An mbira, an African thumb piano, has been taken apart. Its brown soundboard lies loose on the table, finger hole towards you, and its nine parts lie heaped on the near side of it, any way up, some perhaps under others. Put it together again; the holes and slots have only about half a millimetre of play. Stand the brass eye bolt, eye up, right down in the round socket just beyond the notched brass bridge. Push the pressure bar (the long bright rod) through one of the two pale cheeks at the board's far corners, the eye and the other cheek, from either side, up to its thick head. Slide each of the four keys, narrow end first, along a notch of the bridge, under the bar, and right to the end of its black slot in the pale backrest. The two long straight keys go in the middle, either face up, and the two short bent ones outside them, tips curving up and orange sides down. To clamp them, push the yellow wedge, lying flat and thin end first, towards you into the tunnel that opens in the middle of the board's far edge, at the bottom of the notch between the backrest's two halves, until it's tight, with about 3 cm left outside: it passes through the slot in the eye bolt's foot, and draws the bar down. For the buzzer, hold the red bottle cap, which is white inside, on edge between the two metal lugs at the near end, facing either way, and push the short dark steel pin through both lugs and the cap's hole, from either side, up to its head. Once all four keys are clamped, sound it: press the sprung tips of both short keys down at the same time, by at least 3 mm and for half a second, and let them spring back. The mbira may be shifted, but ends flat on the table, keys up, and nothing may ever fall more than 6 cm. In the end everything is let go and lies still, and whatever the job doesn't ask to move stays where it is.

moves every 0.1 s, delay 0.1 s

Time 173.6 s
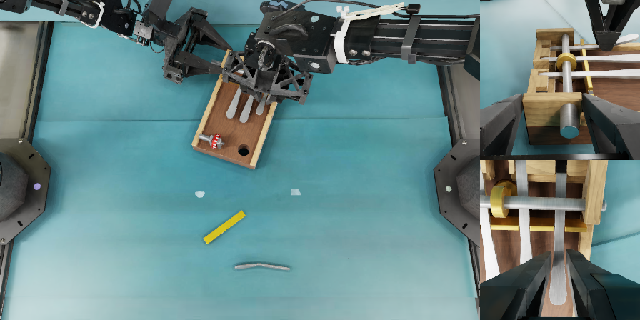C574 R511663333501600504595500469007 L493661353594514468467500406045

R502500511
R503500511
R504500512502502500494
R504500513502503500494
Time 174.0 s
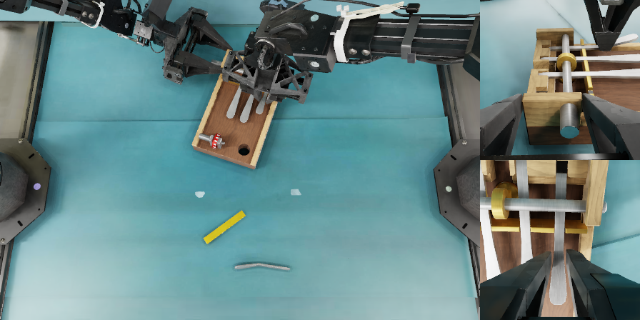C574 R511663333501600504595500469007 L493661353594514468467500405045

R506500515501502500494 L500500497
R507500517501501500494 L501500497
R508500519 L502500495500502500490
R509500521501503500494 L503500493
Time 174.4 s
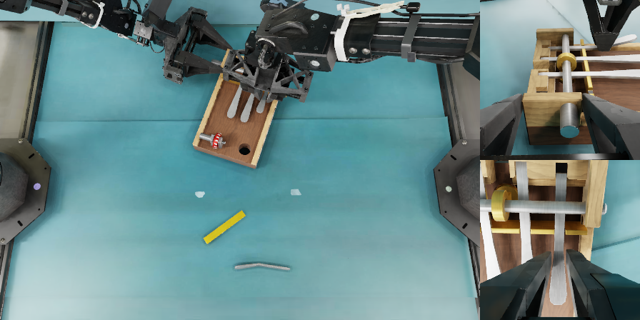C574 R512663334501600504595500469007 L493661353594514468468500405045

R509500522501504500494 L503500491
R509500521501504500494 L503500492
R508500520501505500494 L503500491500503500490
R508500518501505500494 L503500491500503500490
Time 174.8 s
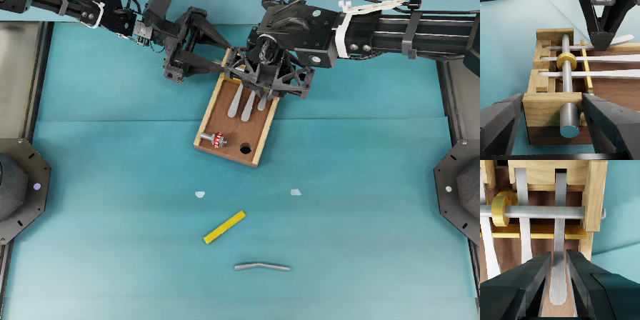C574 R512663335501600504595500469007 L494661354594514469469500405045

R506500515502504500494 L502500492500503500490
R505500512502503500494 L501500494
R503500510502503500494 L500500495
R502500507502502500494 L499501496500502500490
R501500504502501500494 L499500498
R501500505 L499500498
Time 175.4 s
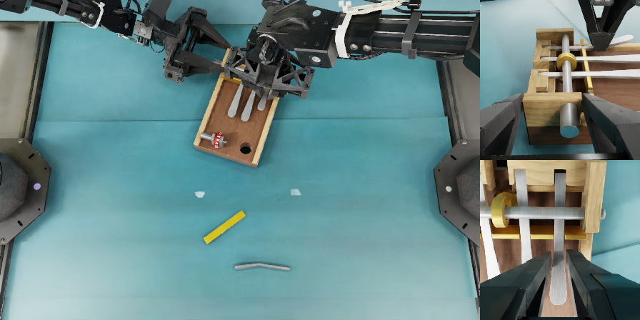C574 R512663335501600504595500469007 L494661354594514469469500405045

R501500505 L499500497
R501500504 L499501497
R501500504 L499500498
R501500504 L499500498
R501500504 L500500497
